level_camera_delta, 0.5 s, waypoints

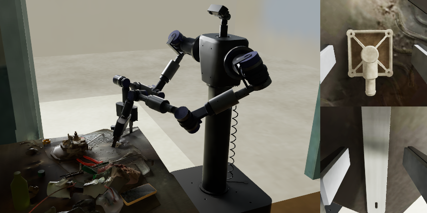R -204 856 1914, 0 100 0, -78 0 62, 51. L -255 854 1739, -33 94 7, 20 0 98, 70. Camera 879, 0 34 94, 100 0 0

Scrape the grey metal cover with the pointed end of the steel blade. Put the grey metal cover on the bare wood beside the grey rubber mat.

R501504502500499500498 L499503498500500500494
